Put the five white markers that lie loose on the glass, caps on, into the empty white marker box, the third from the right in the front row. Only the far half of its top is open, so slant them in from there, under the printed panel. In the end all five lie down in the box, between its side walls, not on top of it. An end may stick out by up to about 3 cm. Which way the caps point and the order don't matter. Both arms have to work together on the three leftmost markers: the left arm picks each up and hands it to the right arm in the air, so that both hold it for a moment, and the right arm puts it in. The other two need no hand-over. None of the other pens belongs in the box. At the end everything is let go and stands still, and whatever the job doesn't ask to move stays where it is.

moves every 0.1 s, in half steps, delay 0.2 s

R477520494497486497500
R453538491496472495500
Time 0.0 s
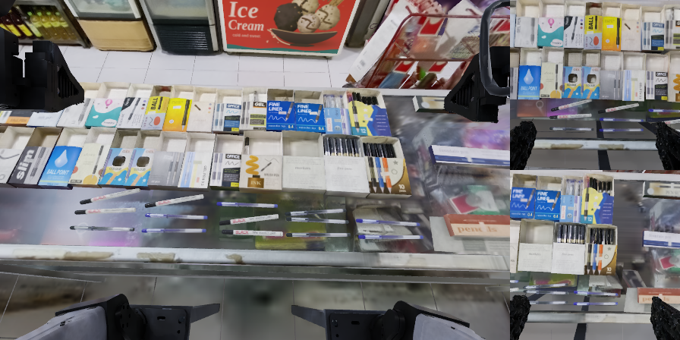C563 R576559306502588548600499498094 L440559307501587549600499499094

R451538490496472493500
R446530489501466491500
R445526492507462489500
R453524491505466490500
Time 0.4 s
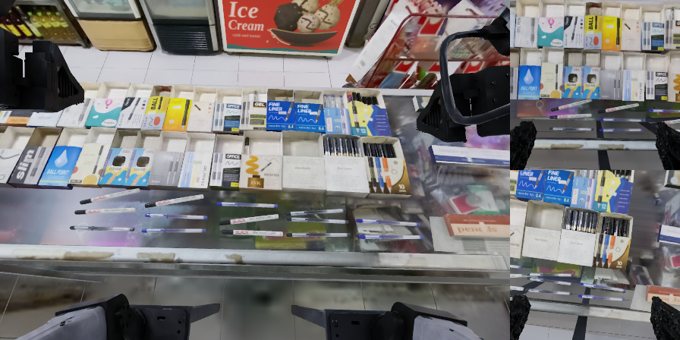C563 R570567304497591542600499509094 L440559307501587549600499499094

R450528492505464488460
R447532497505462488460
R455530495505466490460
R452530494505464490467
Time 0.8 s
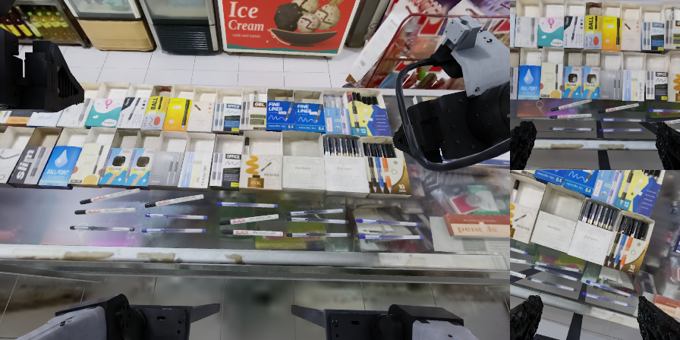C563 R559574301492592539596496529055 L440559307501587549600499499094

R448530495507462489477
R453526496506466492493
R450530494506466492500
R448534495505464490500
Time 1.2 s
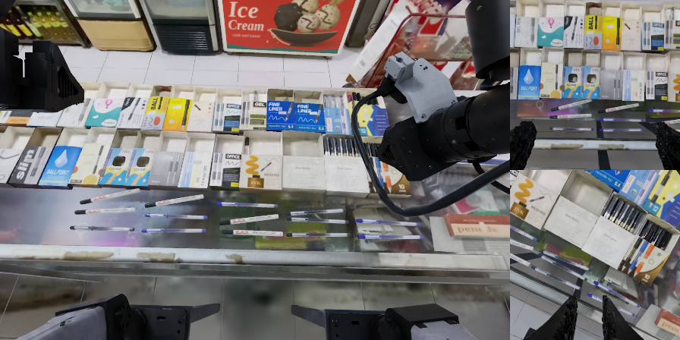C563 R551580299488593535589495545022 L440559307501587549600499499094

R452530494504466493500
R450532494504464493500
R447536497504462493500
R451536496502466493500
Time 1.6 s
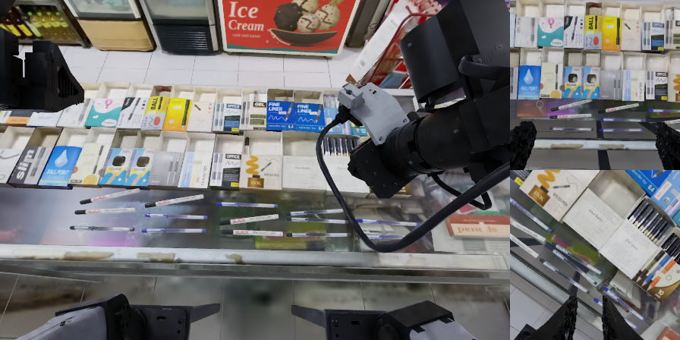C563 R543587297486594531579492561022 L440559307501587549600499499094

R449542497501464491500
R443546499501462491500
R449540497500466492500
R446544496500464492500
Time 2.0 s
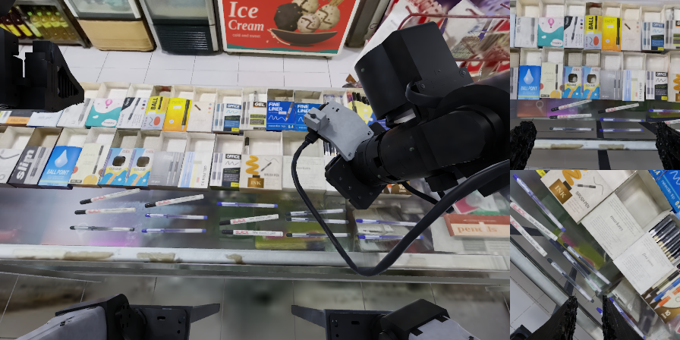C563 R535593295483595527568491573022 L440559307501587549600499499094

R444546496500462492500
R450542494500466492500
R448546493500464492500
R441546493500462492500
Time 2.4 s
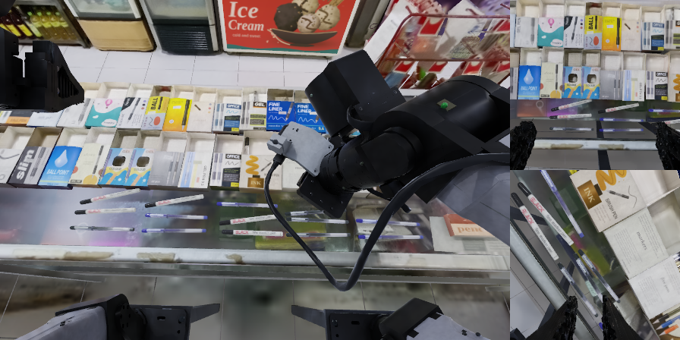C563 R526600293483596521553491585022 L440559307501587549600499499094

R450540494500466494500
R448546493498464492500
R445550492498460492500
R449544491498464494500
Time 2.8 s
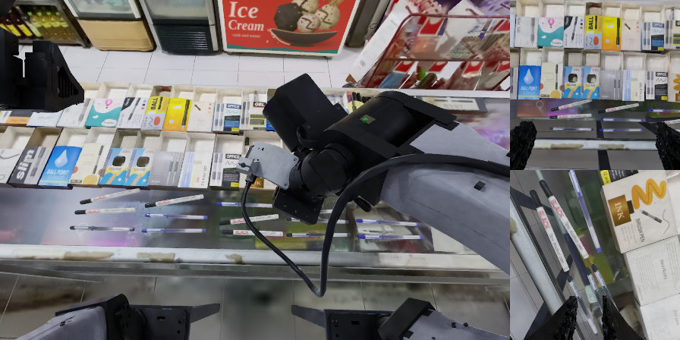C563 R517608292483597516536491593022 L440559307501587549600499499094

R444546488498462494500
R443544490498460494500
R449540491498464494500
R452538494496466495500
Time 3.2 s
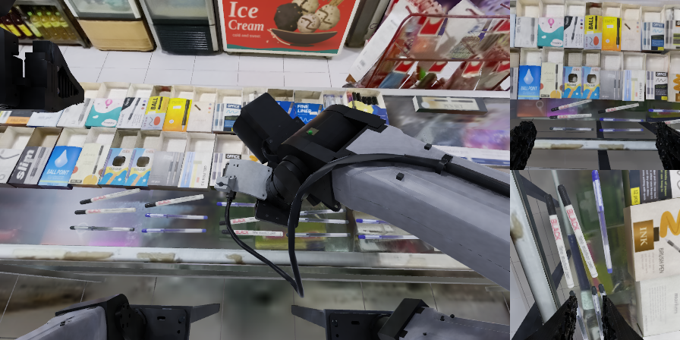C563 R510614290485598511520492598022 L440559307501587549600499499094

R454526501499470498500
R453520502500472500500
R457512503501476502500
R463510503501478504500
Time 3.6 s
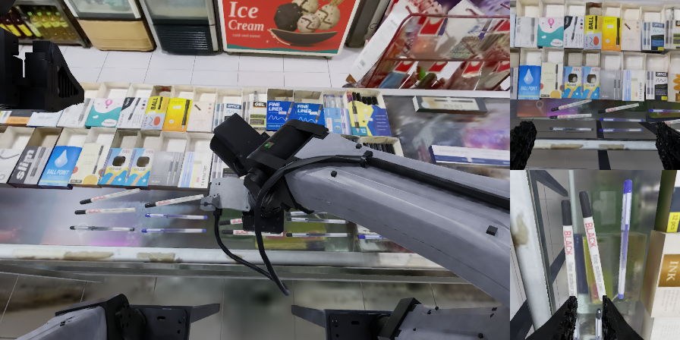C563 R504623288489599505503495600022 L440559307501587549600499499094

R468508504501480504500
R470508503499482502500
R471508501499484502500
R471506501499484502500
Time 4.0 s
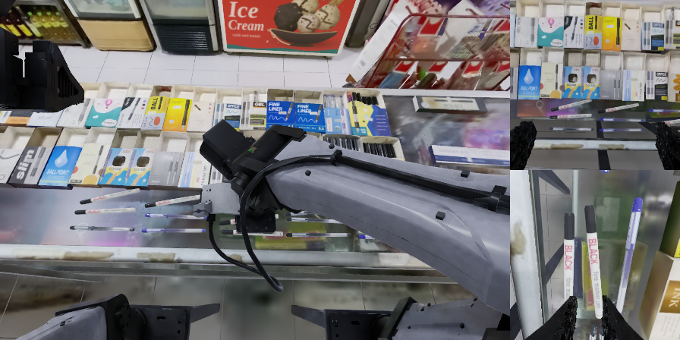C563 R501626288490599505497495600022 L440559307501587549600499499094

R473506500499484502500
R473506500499484502500
R475504499499488502500
R479498498497490503500
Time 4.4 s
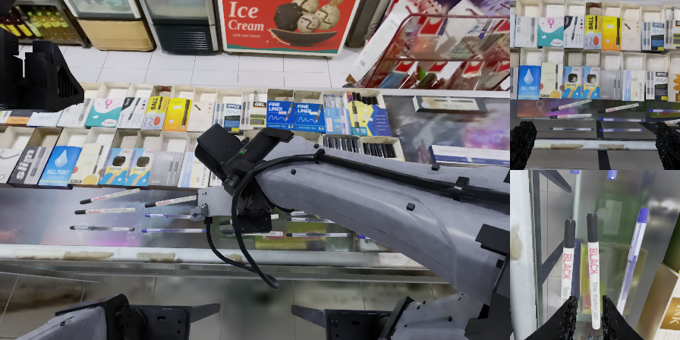C563 R500628288490599504492495600022 L440559307501587549600499499094

R481494500497492505500
R483492499499494504500
R484494496497494503500
R484494496497494503500
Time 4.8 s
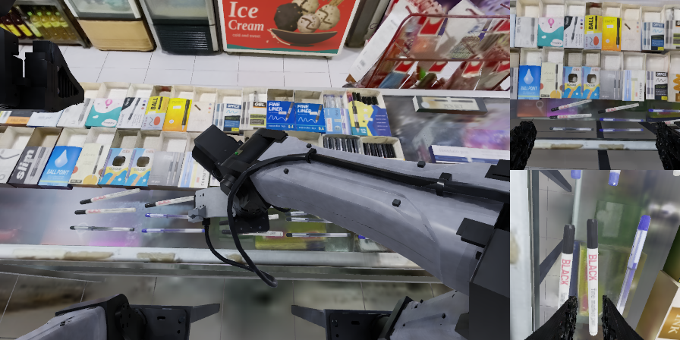C563 R499629288490599504489495599022 L440559307501587549600499499094

R486496496497494503500
R494498494
R498500494
hold
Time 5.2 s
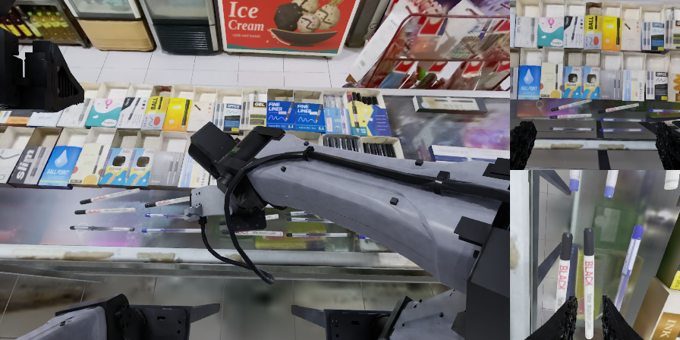C563 R496628289488599504487495599022 L440559307501587549600499499094

hold
hold
hold
hold
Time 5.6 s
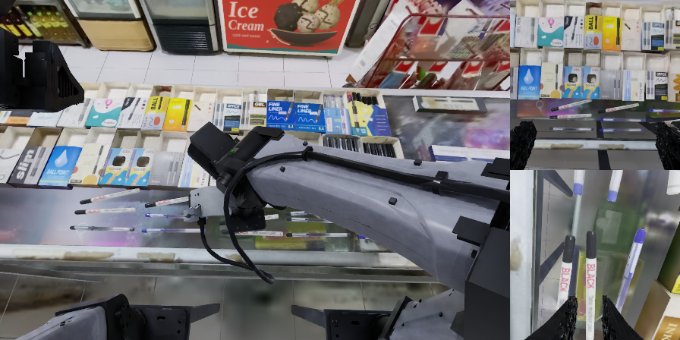C563 R496628288488599503487495599022 L440559307501587549600499499094

R496512501
R490520503
R487526504
R487518506
R486512510
R485510513504502505500
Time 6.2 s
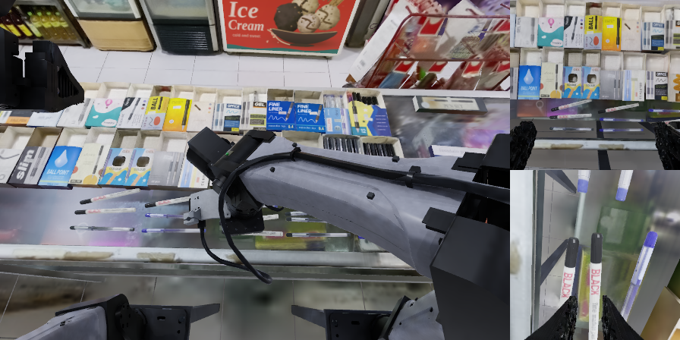C563 R496631287490600501486498599022 L440559307501587549600499499094

R483512512504502505500
R483514512503502503500
R481514512504502505500
R483510512504504505500
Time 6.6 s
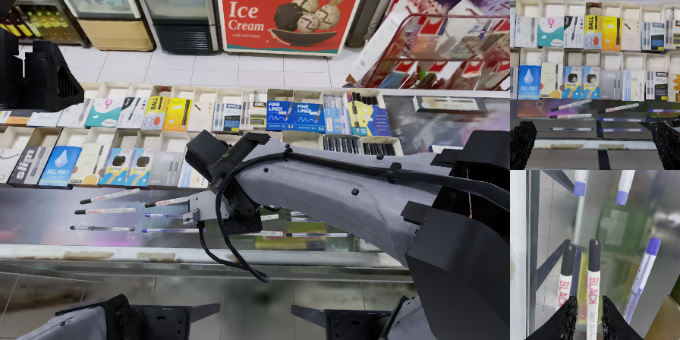C563 R495634288491600500485498599022 L440559307501587549600499499094

R486506510504504505500
R488502508503504503500
R490500507
R492500507
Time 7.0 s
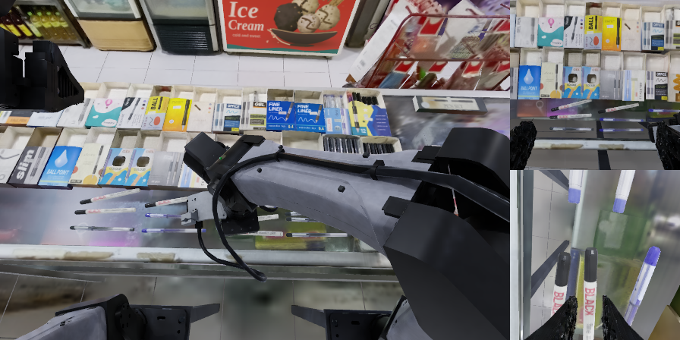C563 R494635288490599501485498599022 L440559307501587549600499499094

R495502506
R495502506
R497502505
hold
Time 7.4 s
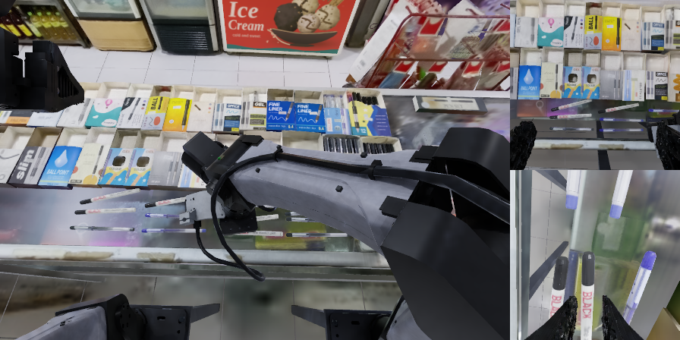C563 R493635289489599501485497599022 L440559307501587549600499499094

hold
hold
hold
R506510498499500498500
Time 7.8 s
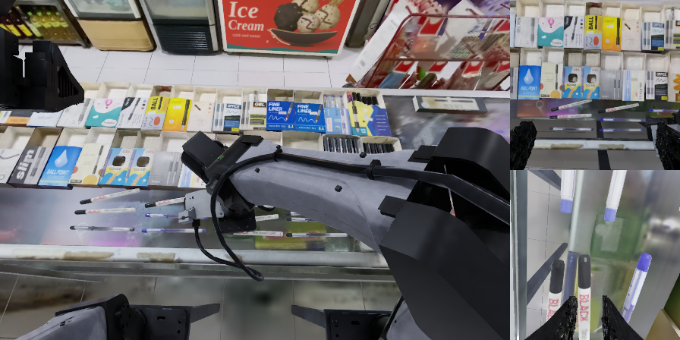C563 R492635289488599502486496599022 L440559307501587549600499499094

R508518500496502495500
R510524497496502493500
R511526495496502493500
R510518497496500495500
R508512498
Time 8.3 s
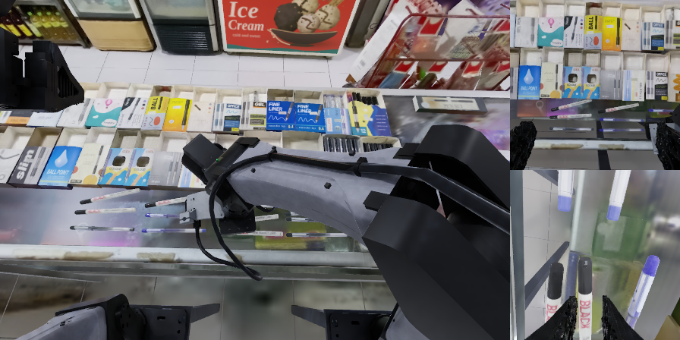C563 R493638289491600500487499599022 L440559307501587549600499499094

R508510498
R508510498
R508510498499500496484
R508510498499500496484
R508510500499500496494
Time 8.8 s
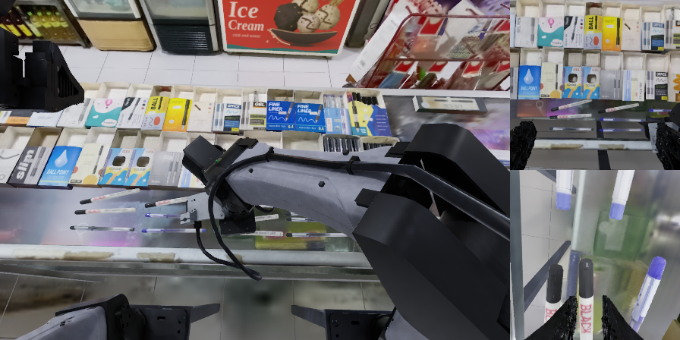C563 R493638289491600500487499599013 L440559307501587549600499499094

R508510500
R508510500
R508510500
R508510500
R508510500
R511480501499502496500
R513448502499504496500
R517422509501514498500
R522400512501522498500
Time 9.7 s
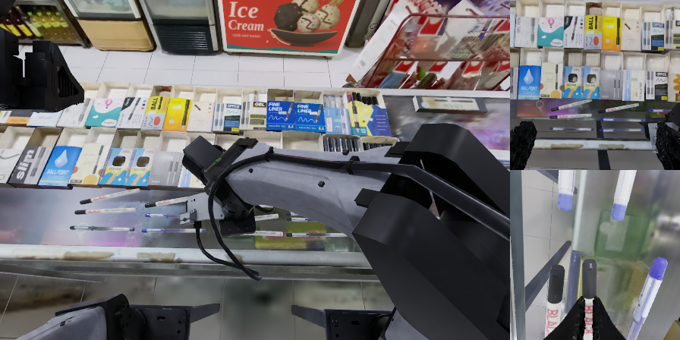C563 R493638289491600499487499599008 L440559307501587549600499499094

R539400517501534498500
R549406523501542498500
R558432526501548498500
R560452525499552498500
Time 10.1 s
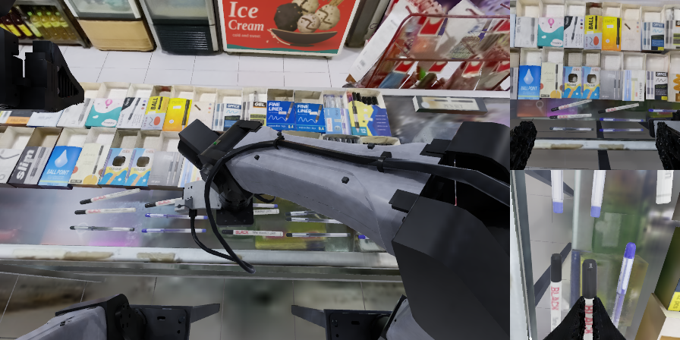C563 R493628292490599501500499600008 L440559307501587549600499499094

R561462527501554498500
R559464528502556499500
R560466525502556499500
R561468523502556499500
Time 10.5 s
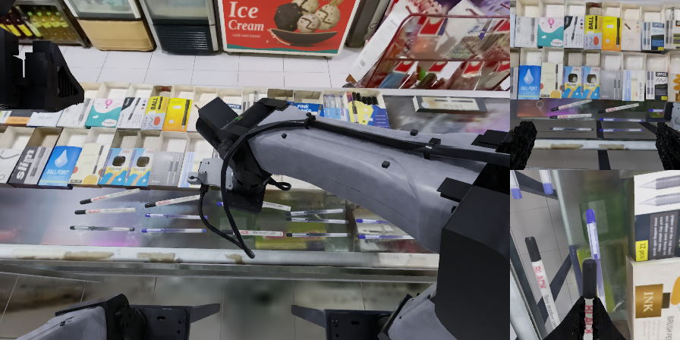C563 R499625297490599502522500598008 L440559307501587549600499499094

R561472523501556498500
R563476520501556498500
R563476520501556498500
R563474520503556497500
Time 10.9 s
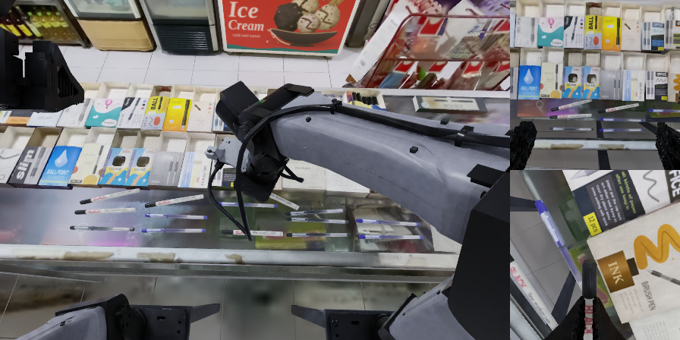C563 R505624304490599505547500588008 L440559307501587549600499499094

R561474523504556499500
R560472524504556499500
R560472525504556499500
R558472526504556499500
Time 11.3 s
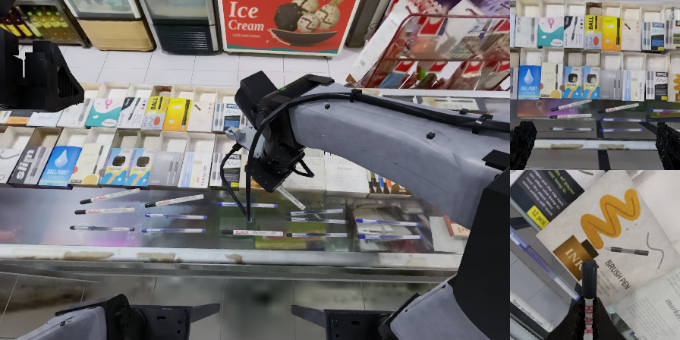C563 R512624309492599507569500572008 L440559307501587549600499499094

R556470527506556498500
R555470529506556498500
R554468532506556500500
R555466535506556500500
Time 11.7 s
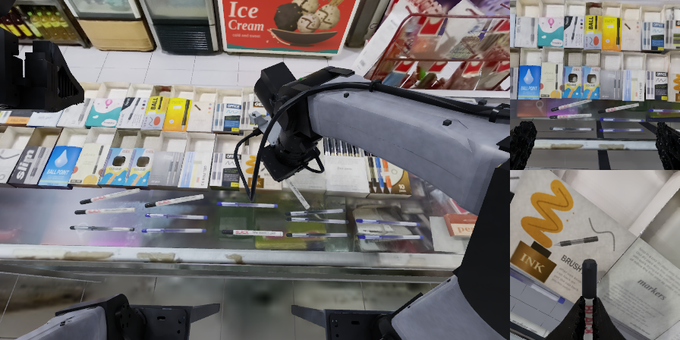C563 R520624314495599509588500548008 L440559307501587549600499499094

R540466528506540498500
R537468524506538498500
R535474519503534497500
R539478517503536495500
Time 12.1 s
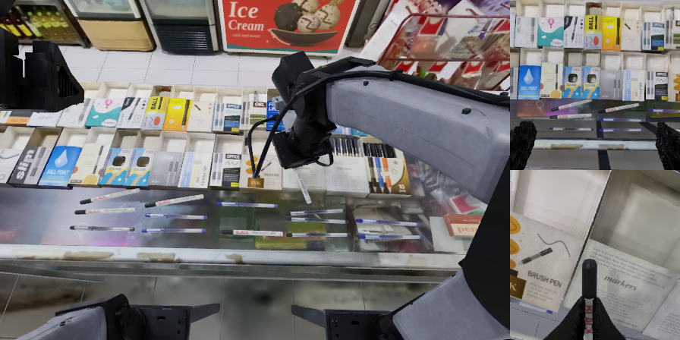C563 R525622319495599512596501529008 L440559307501587549600499499094

R536480514501526496500
R530484510501524496500
R530486508498522494500
R532486509498522494500
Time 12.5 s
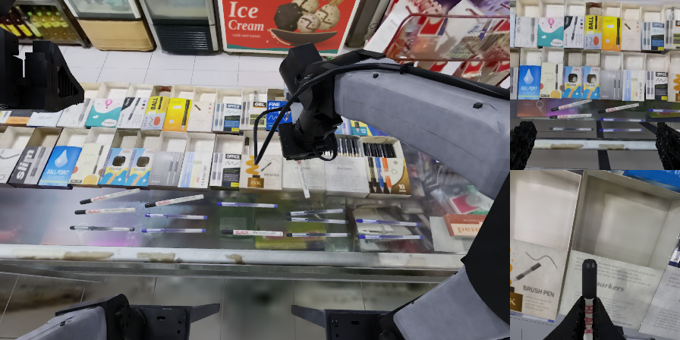C563 R528620322496599514599502515008 L440559307501587549600499499094

R533486511498522494500
R534486508500522494500
R531486505498520494500
R526486503498514494500
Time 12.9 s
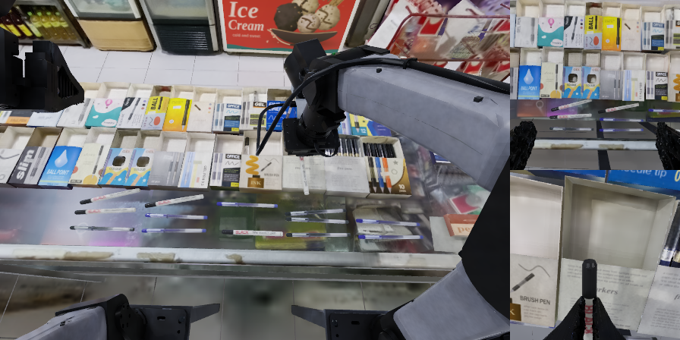C563 R530620324497599514600502506008 L440559307501587549600499499094

R523486499498510494500
R520488498498506494500
R520488496498506494500
R520488496498504494500
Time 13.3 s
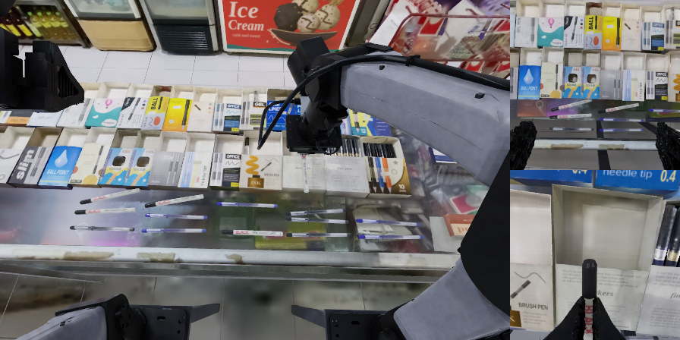C563 R531620325497599515600503501008 L440559307501587549600499499094

R520488496498504494500
R518488497500504494500
R511490496
R506492498
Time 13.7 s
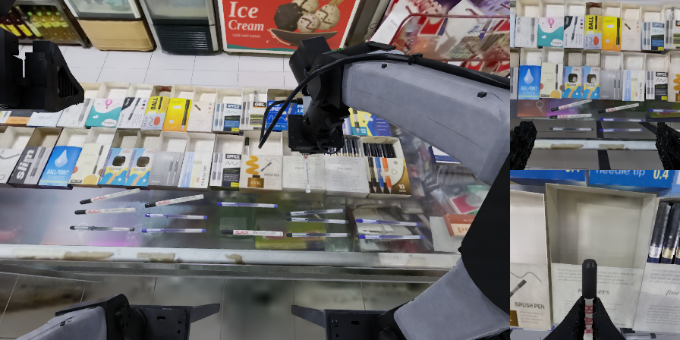C563 R533620325499599514600501499008 L440559307501587549600499499094

R502492499
R498492501
R499492502
R498492501
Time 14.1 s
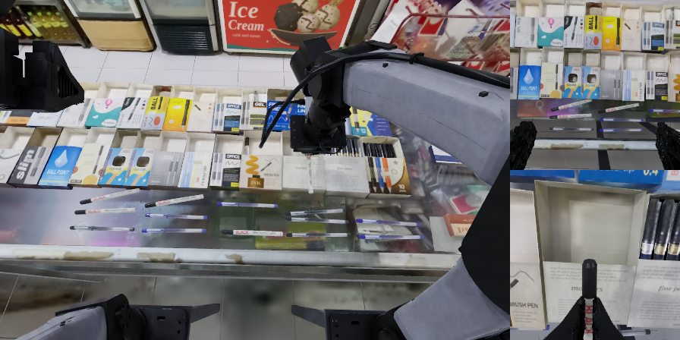C563 R534620324501599513600499498008 L440559307501587549600499499094

R496492501
R496492501
R496492501
R498492501
R498496501
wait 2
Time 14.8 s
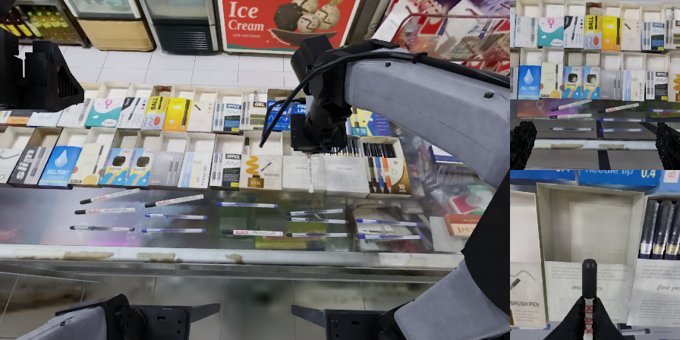C563 R534619324501599514600499498008 L440559307501587549600499499094

hold
R493492525513500502500
R486484550529500506500
R482476572544500505500
R479470588553500509500
R478474591555500508500
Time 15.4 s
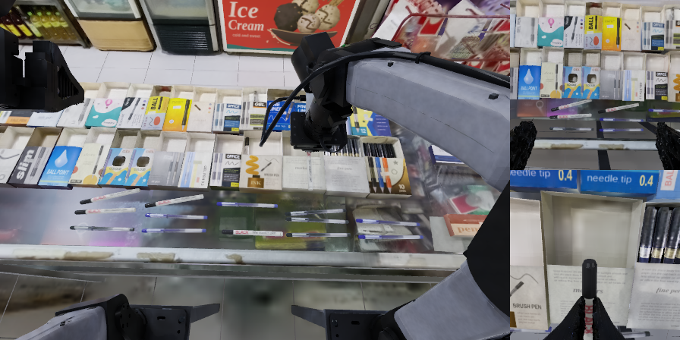C563 R533617327500598519600500498008 L440559307501587549600499499094

R476478591557500508500
R474482592554498506500
R472482592554498506500
R474498585548498506500
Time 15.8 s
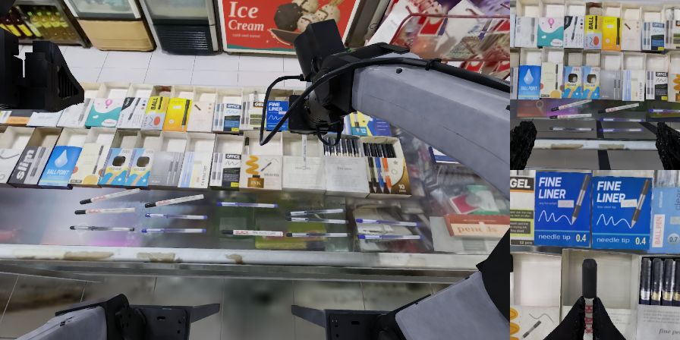C563 R531613339497590544600504497008 L440559307501587549600499499094

R477516574537496505500
R481526554526496503500
R485542540515496502500
R490556528508496500500
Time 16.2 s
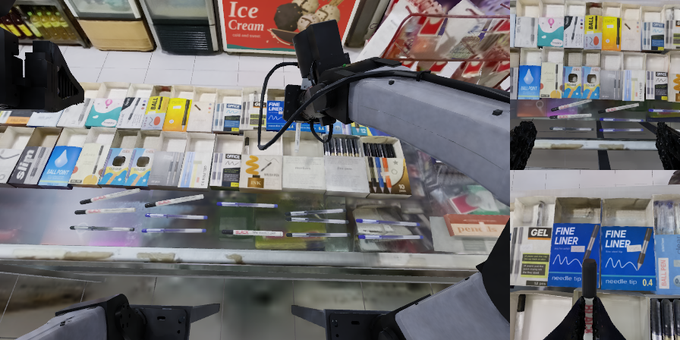C563 R529610348494580560600509498008 L440559307501587549600499499094

R492562521503496497500
R493560517
R495554516501494498500
R496552514
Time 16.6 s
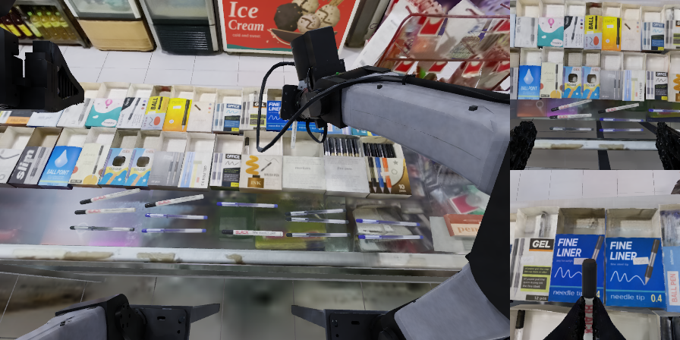C563 R528613351494579561599510498008 L440559307501587549600499499094

R496554514499494498500
R493556511499494498500
R492554509498494499500
R494546508499494498500
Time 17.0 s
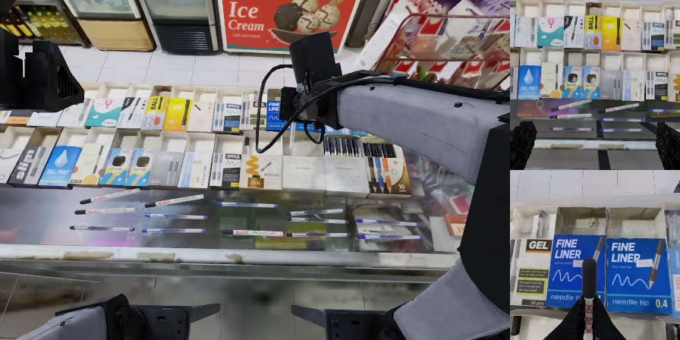C563 R528616352494579561600510498008 L440559307501587549600499499094

R494542508499494498500
R494538508500494500500
R494538506500494500500
R494538506500494500500
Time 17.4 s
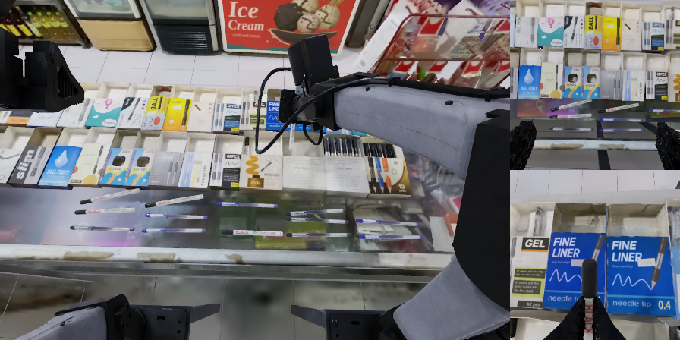C563 R528617352494579561600509498008 L440559307501587549600499499094

R494538506500494500500
R495534504499494498500
R495518504
R496502507
R496494507
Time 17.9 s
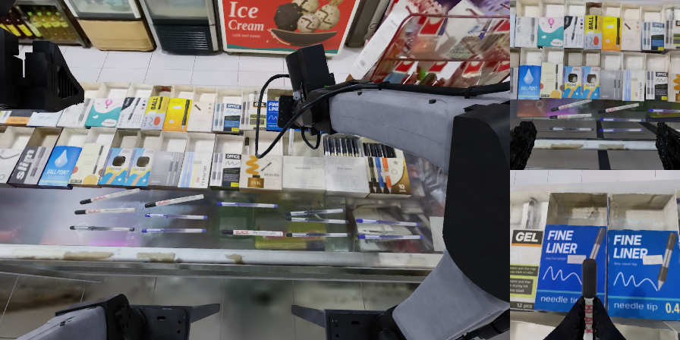C563 R528623352494580559600508499008 L440559307501587549600499499094

R499496502
hold
hold
hold
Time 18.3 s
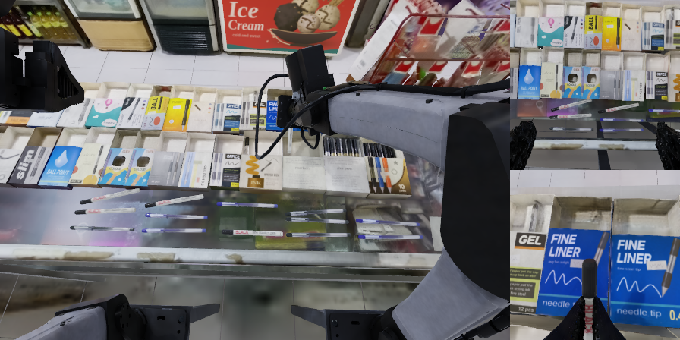C563 R527622353493579561600509501008 L440559307501587549600499499094

R502518472486500502500
R503534449471500502500
R504538444470502503500
R507540433463502503500
R506538431463504503500
R508538431463504503500
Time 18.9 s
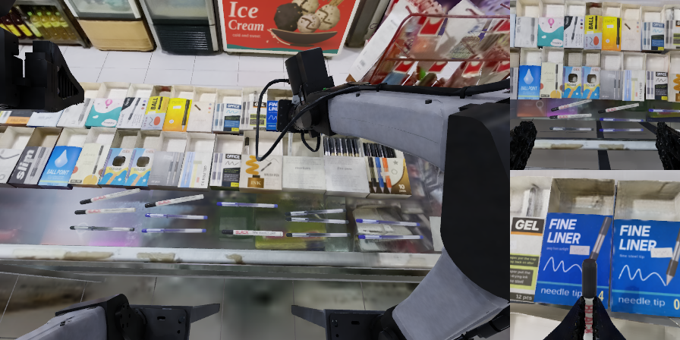C563 R527625349491583554600509502008 L440559307501587549600499499094

R508528443470506503500
R506524446471506502500
R508522450473506502500
R508520450475506501500
